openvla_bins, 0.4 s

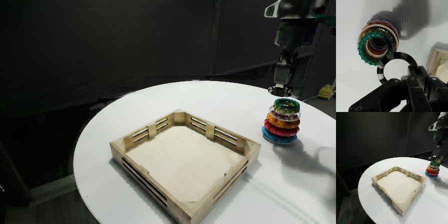R 292 -56 489, 3 88 47, -61 39 -69, 11. Camera 376, -4 -87 -49

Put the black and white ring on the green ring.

139 126 134 128 128 128 0
